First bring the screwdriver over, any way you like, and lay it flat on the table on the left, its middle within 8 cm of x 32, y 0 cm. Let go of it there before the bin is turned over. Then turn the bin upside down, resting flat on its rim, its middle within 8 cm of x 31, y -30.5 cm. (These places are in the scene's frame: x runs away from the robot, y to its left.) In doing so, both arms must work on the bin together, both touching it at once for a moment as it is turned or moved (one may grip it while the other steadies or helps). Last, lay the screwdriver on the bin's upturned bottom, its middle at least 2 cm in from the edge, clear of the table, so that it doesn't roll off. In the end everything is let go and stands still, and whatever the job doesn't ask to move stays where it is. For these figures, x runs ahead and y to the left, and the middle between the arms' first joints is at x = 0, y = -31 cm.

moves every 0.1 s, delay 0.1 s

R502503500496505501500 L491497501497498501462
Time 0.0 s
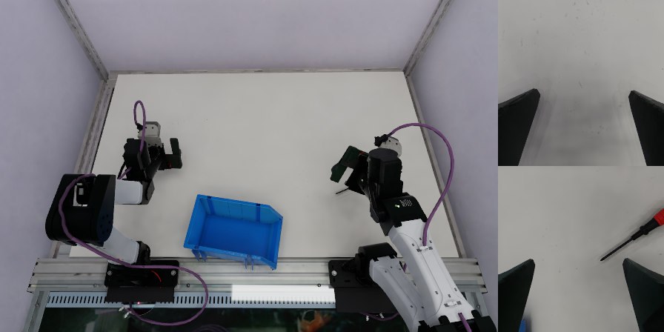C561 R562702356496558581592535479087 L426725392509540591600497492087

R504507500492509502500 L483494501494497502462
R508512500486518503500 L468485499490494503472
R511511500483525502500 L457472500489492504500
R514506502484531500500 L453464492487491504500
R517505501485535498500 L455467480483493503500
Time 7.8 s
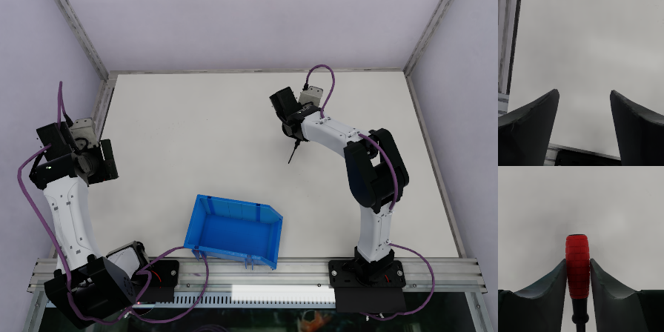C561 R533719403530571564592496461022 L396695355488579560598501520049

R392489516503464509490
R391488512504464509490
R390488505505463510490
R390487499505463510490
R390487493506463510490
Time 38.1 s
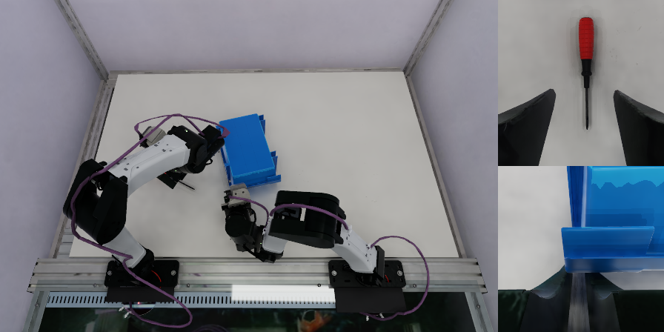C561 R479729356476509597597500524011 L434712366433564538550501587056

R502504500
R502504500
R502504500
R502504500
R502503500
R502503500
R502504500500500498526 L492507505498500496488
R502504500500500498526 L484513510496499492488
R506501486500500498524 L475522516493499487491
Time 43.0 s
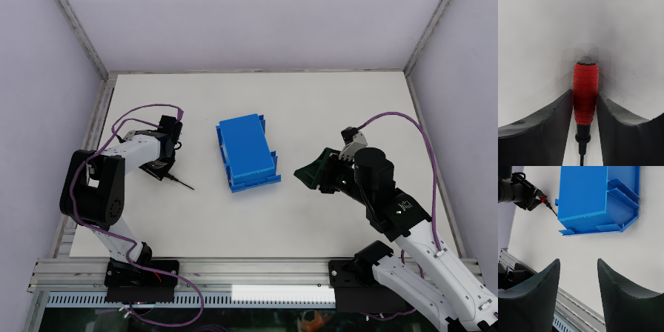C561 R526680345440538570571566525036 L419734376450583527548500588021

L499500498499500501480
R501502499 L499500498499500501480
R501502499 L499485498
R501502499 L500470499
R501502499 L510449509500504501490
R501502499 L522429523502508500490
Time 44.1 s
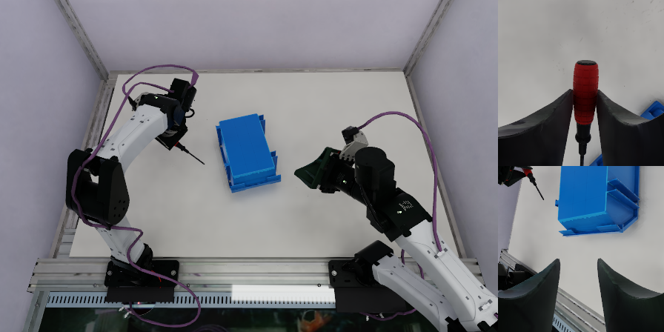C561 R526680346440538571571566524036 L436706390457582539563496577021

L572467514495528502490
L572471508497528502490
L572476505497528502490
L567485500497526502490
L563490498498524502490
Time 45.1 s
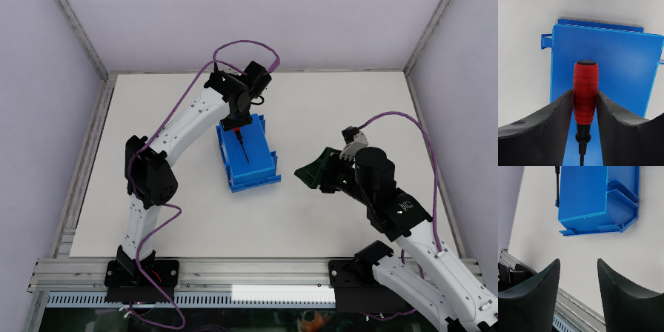C561 R526680346440538571571566525036 L484697393481583552595502530021

L515518502502506499490
L511513504503504498490
L511505506504503496490
L512499507505502496490
L511496507505502495490
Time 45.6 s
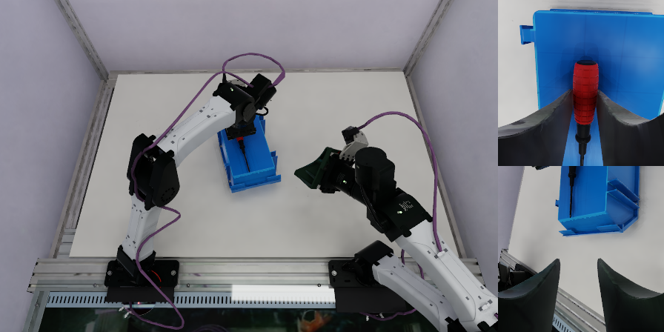C561 R526680346440538571571566525036 L485705392481584551597506526021

L510497505504502496490
L509499504504502497490
L509499504503502497490
L509499504503502497490
L509499504503502497490
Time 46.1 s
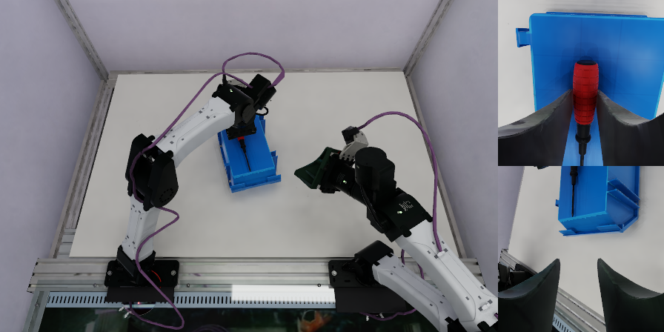C561 R526680346440538571571566525036 L486705392483583553597504525021

L508499503502502498490
L508499503502502498490
L507499502502502498490
L507499502
L507499501
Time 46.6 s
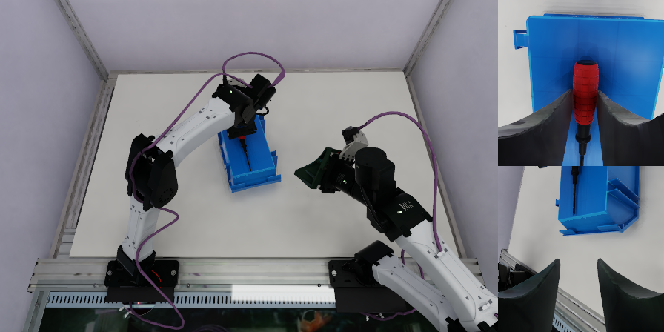C561 R526680346440538571571566525036 L486705393484583554597503525021

L505499500
L503499499
L502499499
L502499499
L502499499
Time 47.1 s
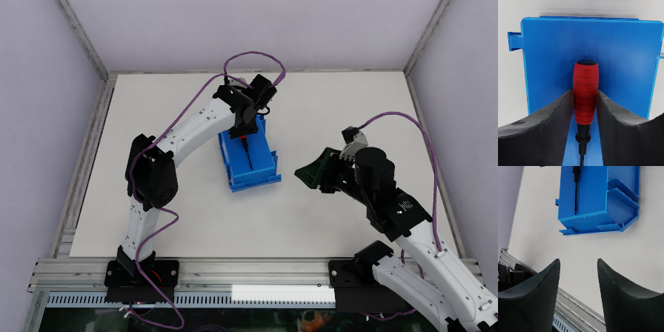C561 R526680345440538571571566524036 L487705393485582555597501524021

hold
hold
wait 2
L499499499500499500524
L499499499500499500524
L499499499500499500523
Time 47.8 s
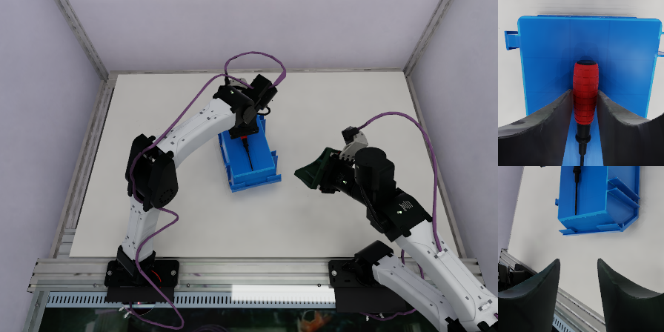C561 R526680345440538571571566524036 L488705393486582555597501523032

hold
L497499501
L497499501
L497499501
L497485501
L498470501
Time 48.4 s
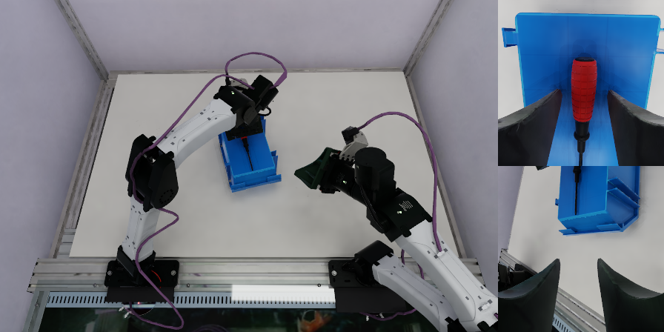C561 R526680345440538571571566524036 L488705393486583555597501523044

L489455487
L480450473
L463465453498500503500
L456467442
L461473447
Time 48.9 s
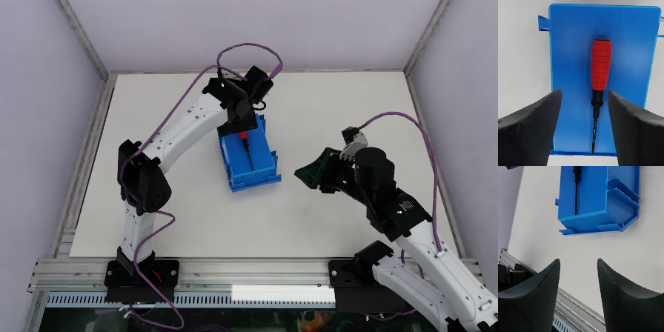C561 R526680345440538571571566524036 L483693385485583554597502524044

L471479460
L485490480
L492500492
L496504499
L497503500
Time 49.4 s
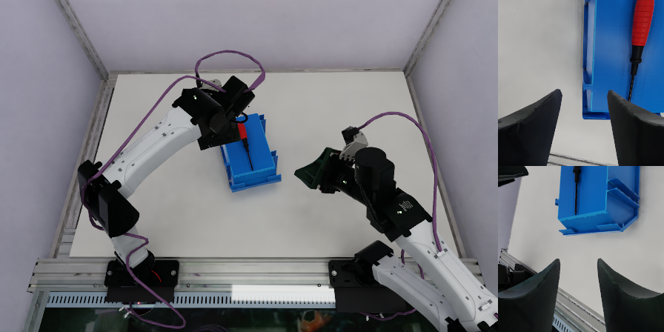C561 R526680345440538571571566524036 L474685373487583554597500524044

L498503500
L498503500
L498502500
L498501501
L499500502
hold
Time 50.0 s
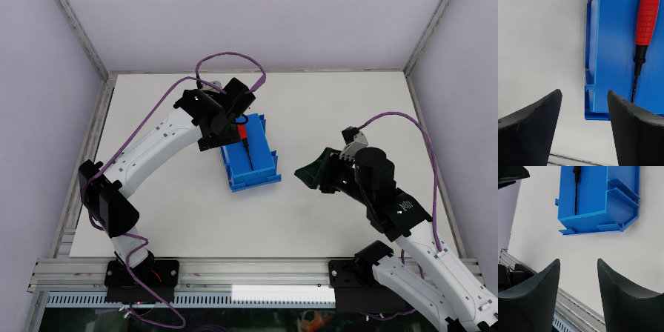C561 R526680345440538571571566524036 L474686373486583554597501524044

hold
hold
hold
hold
hold
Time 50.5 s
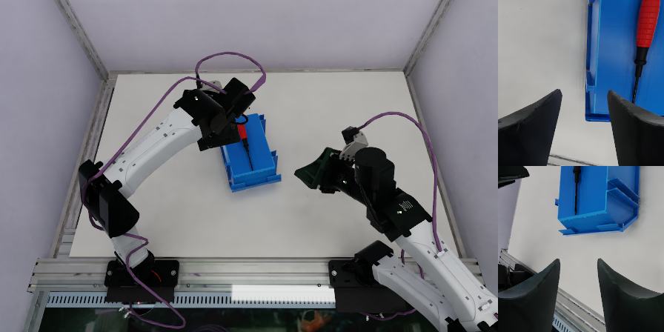C561 R526680346440538571571566524036 L473686373485582555597502524044

hold
hold
hold
hold
hold
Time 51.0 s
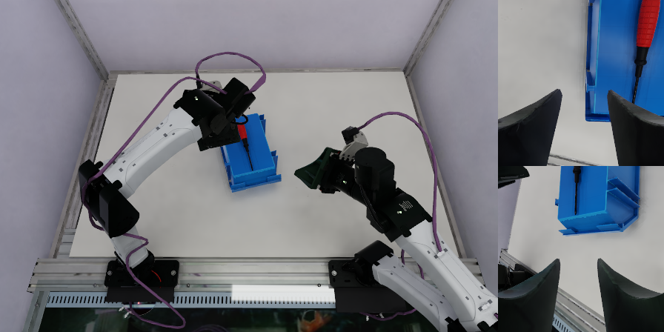C561 R526680346440538571571566524036 L473686373485582555597502524044

hold
hold
hold
hold
hold
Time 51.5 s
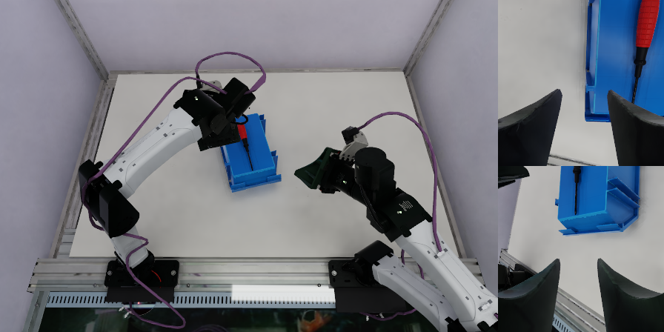C561 R526680346440538571571566524036 L473686373485582555597502524044

done
